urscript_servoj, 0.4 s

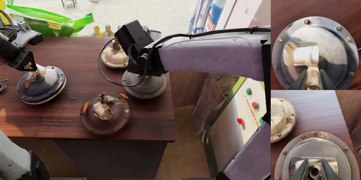R joints 41 96 63 -21 32 40, 372 -38 128, 73 -8 -68, -16 -99 -6, 16. L joints 24 99 80 -57 15 49, 356 348 127, 31 -14 -94, -46 -89 -2, 15. Camera -85 -1 556, 62 0 -78, 0 -100 0
servoj([0.7146, 1.6782, 1.1026, -0.3636, 0.5638, 0.7027]) # right
rq_move(215) # right
servoj([0.4127, 1.7324, 1.3940, -0.9940, 0.2577, 0.8582]) # left
rq_move(216) # left

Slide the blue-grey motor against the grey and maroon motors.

servoj([0.6947, 1.5554, 1.0100, -0.2502, 0.3595, 0.4504]) # right
rq_move(255) # right
servoj([0.3426, 1.7625, 1.4582, -0.9834, 0.3601, 0.8248]) # left
rq_move(255) # left
